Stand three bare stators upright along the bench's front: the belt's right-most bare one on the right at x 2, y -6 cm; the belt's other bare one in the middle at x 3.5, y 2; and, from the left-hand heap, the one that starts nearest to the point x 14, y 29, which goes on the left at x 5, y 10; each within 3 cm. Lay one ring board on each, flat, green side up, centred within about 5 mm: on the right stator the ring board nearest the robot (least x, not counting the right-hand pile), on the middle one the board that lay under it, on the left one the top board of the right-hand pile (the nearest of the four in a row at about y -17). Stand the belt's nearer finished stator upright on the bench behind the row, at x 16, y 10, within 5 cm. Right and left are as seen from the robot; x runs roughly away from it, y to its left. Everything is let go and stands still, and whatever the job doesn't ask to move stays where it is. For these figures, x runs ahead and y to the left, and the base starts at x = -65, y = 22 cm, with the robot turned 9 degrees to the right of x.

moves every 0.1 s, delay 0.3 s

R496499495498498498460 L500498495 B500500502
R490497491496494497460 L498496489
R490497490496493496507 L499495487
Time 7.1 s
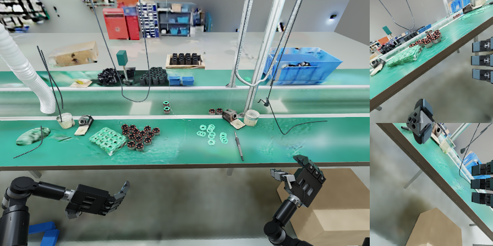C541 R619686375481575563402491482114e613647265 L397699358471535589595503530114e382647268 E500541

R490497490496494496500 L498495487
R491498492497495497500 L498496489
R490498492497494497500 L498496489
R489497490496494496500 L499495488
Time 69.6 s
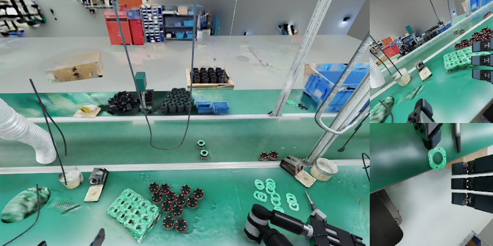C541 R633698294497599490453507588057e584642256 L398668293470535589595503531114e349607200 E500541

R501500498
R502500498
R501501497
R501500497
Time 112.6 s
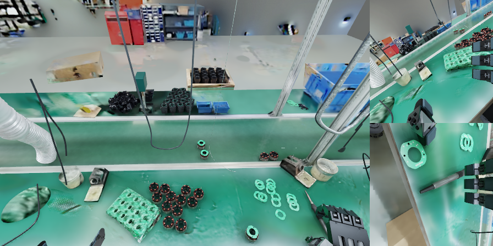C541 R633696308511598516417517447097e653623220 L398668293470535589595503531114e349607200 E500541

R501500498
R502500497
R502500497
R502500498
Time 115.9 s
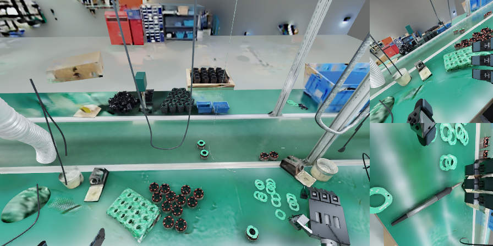C541 R620690325512598515416518449097e647630226 L398668293470535589595503531114e349607200 E500541

R492500511
R492500511500501500500
R493500510
R493500508
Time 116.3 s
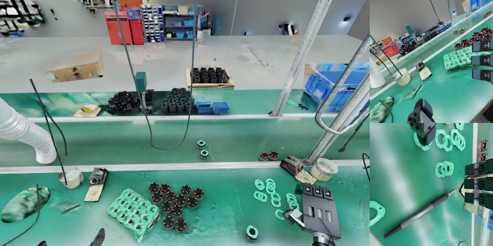C541 R616690329512598515416518450097e644632228 L398668293470535589595503531114e349607200 E500541

R494500507
R495500507
R496500506
R497502505
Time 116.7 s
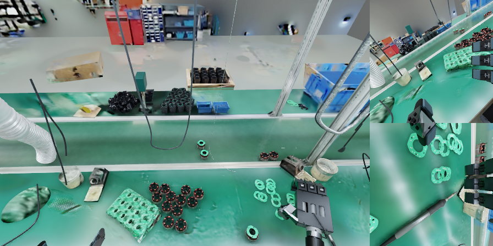C541 R613690333512598515415518450097e640635230 L398668293470535589595503531114e349607200 E500541

R497503504
R497503504
R497503504
R497502503
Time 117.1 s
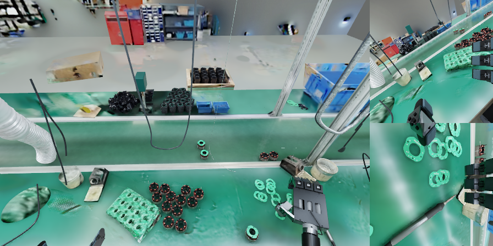C541 R612690336512598515415518450097e639636231 L398668293470535589595503531114e349607200 E500541

R497502503
R497502503
R498501503
R498501502
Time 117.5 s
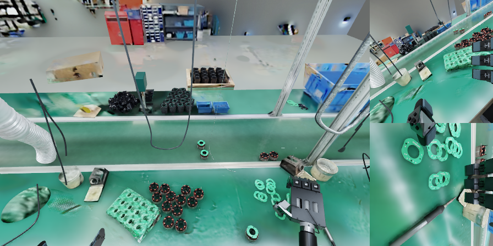C541 R611692337512598515415518451097e637637232 L398668293470535589595503531114e349607200 E500541

R498502502
R498502502
R499501502
R499501502
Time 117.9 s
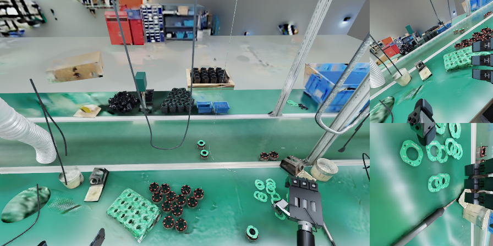C541 R610692338512598515415518451097e636638233 L398668293470535589595503531114e349607200 E500541

R499501502
R498501502
R498501502
R498502502
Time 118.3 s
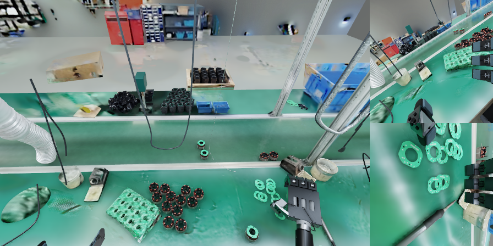C541 R610693339512598515415518451097e635638234 L398668293470535589595503531114e349607200 E500541

R499502502
R499501502
hold
hold
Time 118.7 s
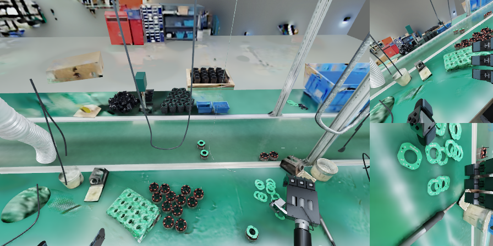C541 R609693340512598515415518451097e634639235 L398668293470535589595503531114e349607200 E500541

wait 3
R499504500
R499508500500501500500
R500505500
R500502500
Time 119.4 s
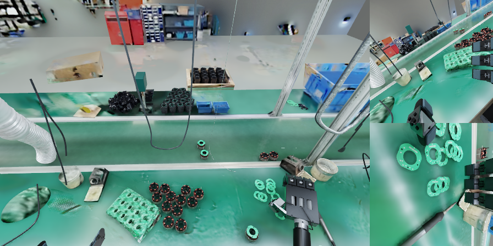C541 R609694341512598515415518451097e634639235 L398668293470535589595503531114e349607200 E500541

R500502500
R500503500
R500503500
R502501498
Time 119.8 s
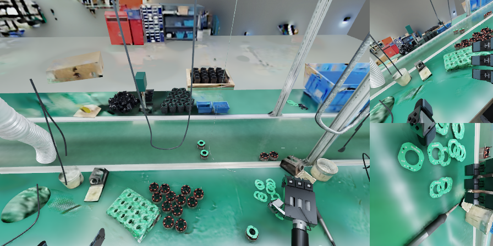C541 R608696341512598514415518451097e633640236 L398668293470535589595503531114e349607200 E500541

R503500495
R504500494
R504500495
R503501497
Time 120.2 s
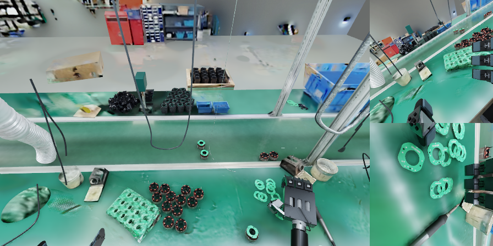C541 R608696340512598515415518451097e632640236 L398668293470535589595503531114e349607200 E500541

R503501497
R503500496
R502500496
R502500497
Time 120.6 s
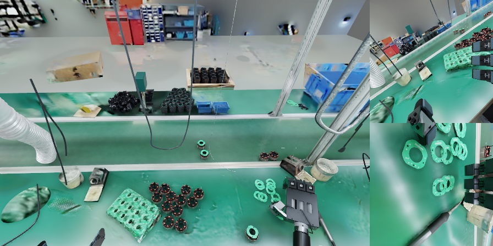C541 R609696339512598515414517451097e633639235 L398668293470535589595503531114e349607200 E500541

R502501497
R502500497
R502500497
R502501497
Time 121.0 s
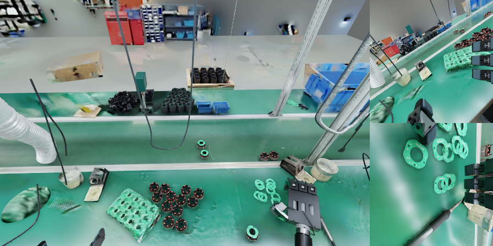C541 R610696337512598515414518451097e634639234 L398668293470535589595503531114e349607200 E500541

R502501498
R502500498
R502500497
R502500497
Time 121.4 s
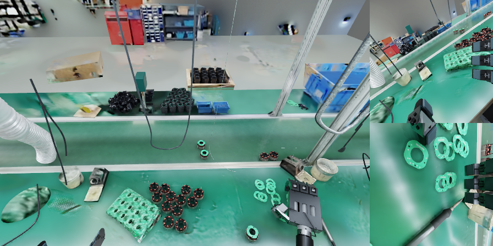C541 R611696336511598515414517451097e635638233 L398668293470535589595503531114e349607200 E500541

R503500498
R503500498
R502500497
R501501498
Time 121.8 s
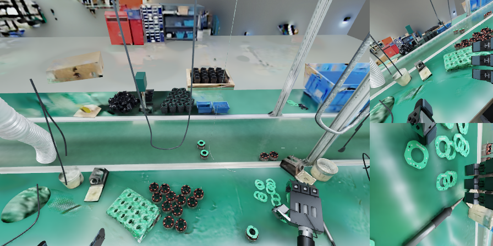C541 R611696335511598515414517451097e635638233 L398668293470535589595503531114e349607200 E500541

hold
hold
hold
R500497504
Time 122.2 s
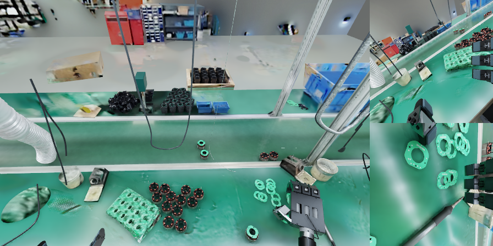C541 R612696335512598515414517451097e636638232 L398668293470535589595503531114e349607200 E500541

R500493510
R500495507
R503498502501507500500
R506500499500514500500
R505501497500517501500
R506500497500517501500
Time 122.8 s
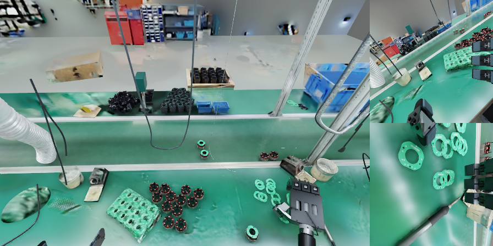C541 R613695337513598514414518453097e634638233 L398668293470535589595503531114e349607200 E500541

R505500496500517501500
R505500496501517501500
R505500496500516500500
R505500496500516500500
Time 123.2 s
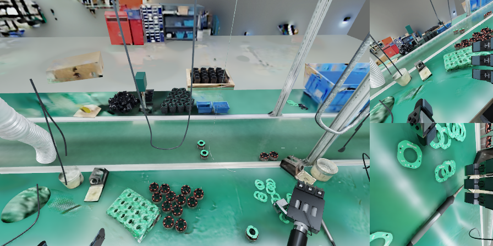C541 R616695336516598511405518475097e622642234 L398668293470535589595503531114e349607200 E500541

R501502498501509501500
R499504499
R500504500
R500504500
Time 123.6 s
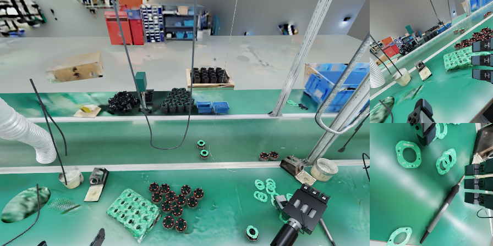C541 R618695334518598508402518497097e610644238 L398668293470535589595503531114e349607200 E500541

R501502494
R501500489
R501500487
R501501487
